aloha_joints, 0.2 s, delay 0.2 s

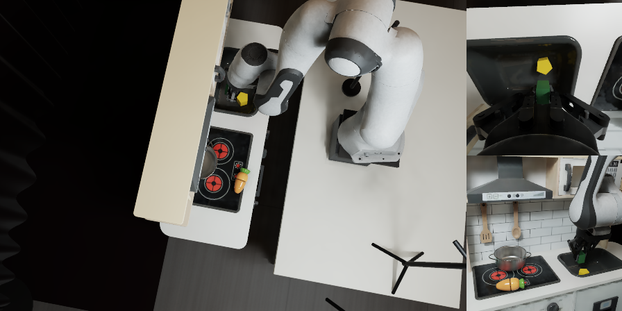R joints -18 17 4 -152 -11 182 135, 453 -82 24, 21 -2 -98, 4 100 -1, 25. Camera 354 466 1500, 3 -21 -98, -99 -17 0
[-0.313, 0.304, 0.078, -2.658, -0.200, 3.171, 2.356, 0.29]

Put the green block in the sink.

[-0.214, 0.513, -0.014, -2.557, -0.197, 3.281, 2.369, 0.00]
